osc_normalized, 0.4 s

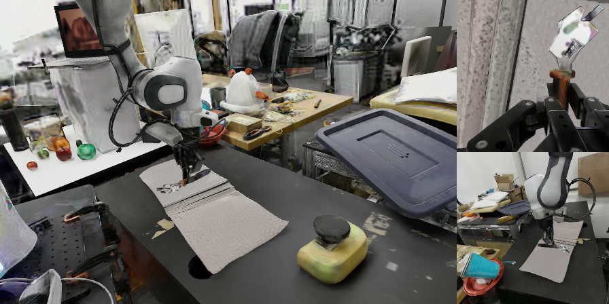R 456 90 41, -13 0 -99, -21 98 3, 20. Camera 224 -651 477, 41 81 -43, 87 -49 -9

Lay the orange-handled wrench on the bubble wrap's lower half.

[0.001, 0.000, -0.037, 0.000, 0.000, 0.000, 1.00]
